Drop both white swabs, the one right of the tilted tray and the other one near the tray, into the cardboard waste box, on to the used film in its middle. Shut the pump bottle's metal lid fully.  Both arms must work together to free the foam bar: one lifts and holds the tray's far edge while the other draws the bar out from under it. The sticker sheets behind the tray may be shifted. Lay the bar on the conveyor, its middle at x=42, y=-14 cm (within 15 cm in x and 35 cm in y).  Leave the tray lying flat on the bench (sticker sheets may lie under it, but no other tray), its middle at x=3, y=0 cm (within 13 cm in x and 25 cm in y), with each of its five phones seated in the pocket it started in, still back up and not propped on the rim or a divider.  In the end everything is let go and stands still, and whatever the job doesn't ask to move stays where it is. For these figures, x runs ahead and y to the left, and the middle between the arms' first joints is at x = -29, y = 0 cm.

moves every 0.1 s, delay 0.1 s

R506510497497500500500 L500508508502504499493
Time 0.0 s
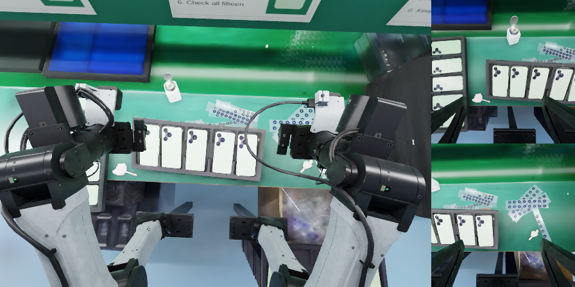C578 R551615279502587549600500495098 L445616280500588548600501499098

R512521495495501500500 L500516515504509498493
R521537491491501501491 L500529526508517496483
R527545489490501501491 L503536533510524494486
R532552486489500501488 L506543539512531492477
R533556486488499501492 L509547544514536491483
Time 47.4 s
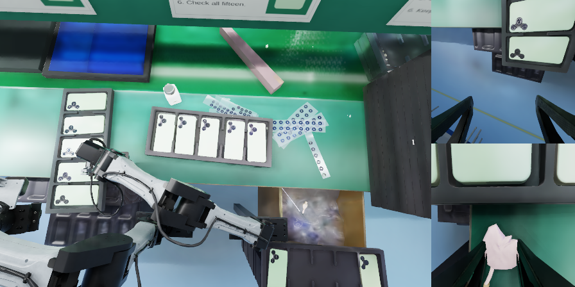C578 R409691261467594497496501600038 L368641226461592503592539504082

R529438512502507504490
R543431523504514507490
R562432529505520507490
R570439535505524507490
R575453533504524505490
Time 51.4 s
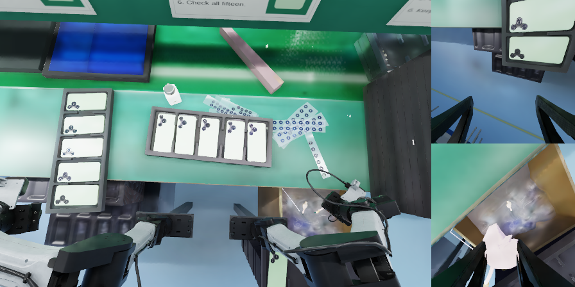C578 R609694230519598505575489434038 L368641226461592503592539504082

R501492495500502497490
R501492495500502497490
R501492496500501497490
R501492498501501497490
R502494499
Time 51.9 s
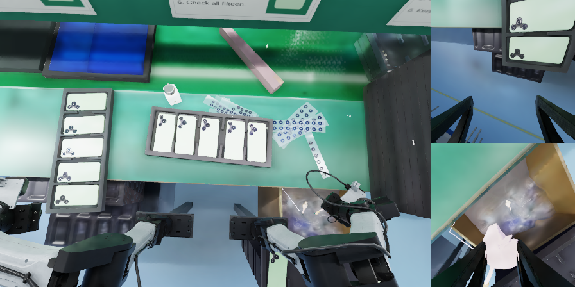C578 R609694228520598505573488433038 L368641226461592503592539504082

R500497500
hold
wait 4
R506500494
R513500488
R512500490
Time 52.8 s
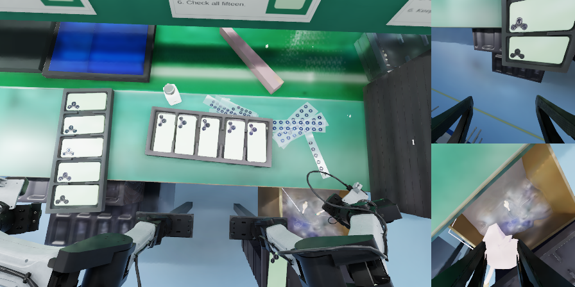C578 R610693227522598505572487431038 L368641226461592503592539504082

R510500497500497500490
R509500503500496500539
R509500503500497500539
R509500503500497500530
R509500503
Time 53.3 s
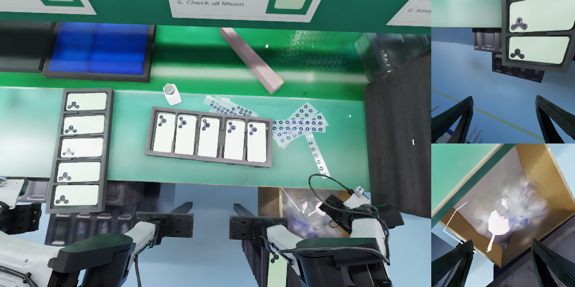C578 R610693224522598504571487431075 L368641226461592503592539504082

R507499503
R504499502
R502499502
hold
hold
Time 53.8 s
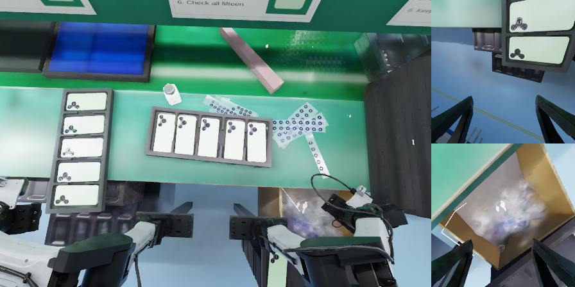C578 R613692225522597504573487433075 L368641226461592503592539504082

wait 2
R497493500
R495486500
R493472501
R494458502501500496500
R496449503502501493500
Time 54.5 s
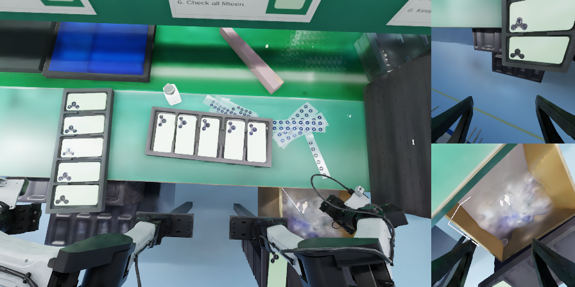C578 R608689224516599503574490433075 L368641226461592503592539504082

R495449503502501493500
R494459504502501494500
R496467504501501495500
R498479504501501496500
R501487503501501496500
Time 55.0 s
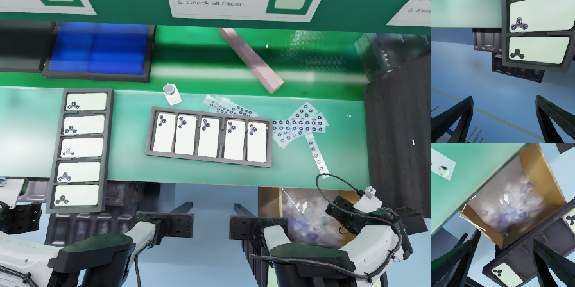C578 R605674224519598504573489433075 L368641226461592503592539504082

R501492503501501497500
R501493503
R501493503501501497500
R501493503501501497500
R501494502
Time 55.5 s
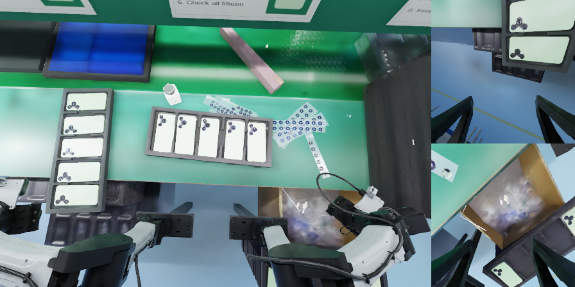C578 R605673224520598504573488433076 L368641226461592503592539504082

R501496501
hold
hold
hold
hold
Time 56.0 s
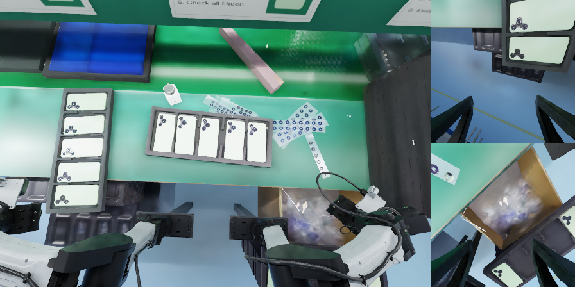C578 R605671225521598505572488432076 L368641226461592503592539504082

hold
hold
hold
hold
hold
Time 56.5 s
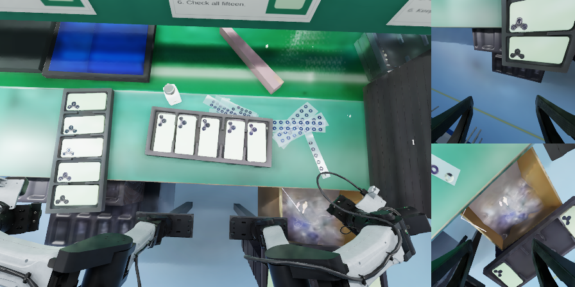C578 R606671225521598505572487432076 L368641226461592503592539504082

hold
hold
hold
hold
hold
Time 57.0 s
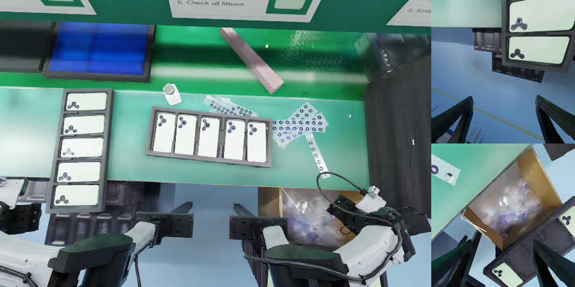C578 R606671225522598505572487432076 L368641226461592503592539504082

done
